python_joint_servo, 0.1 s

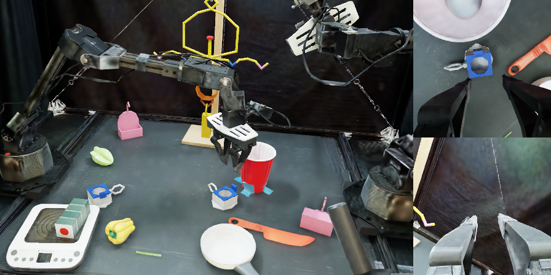R joints 20 -29 30 -89 97 60, 139 -224 435, 97 24 -1, 20 -82 53, 25. L joints 0 36 -29 2 75 -42, -5 -76 113, 3 -13 -99, -77 -64 6, 37. Camera -808 -98 618, 88 9 -47, 12 -99 4
right.servo_j([0.351, -0.510, 0.523, -1.555, 1.701, 1.046])
right.gripper.move(0.025)
left.servo_j([-0.008, 0.623, -0.509, 0.030, 1.316, -0.732])
left.gripper.move(0.037)

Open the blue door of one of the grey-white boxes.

right.servo_j([0.351, -0.511, 0.521, -1.558, 1.697, 1.043])
left.servo_j([0.020, 0.784, -0.814, 0.004, 1.552, -0.759])
left.gripper.move(0.036)
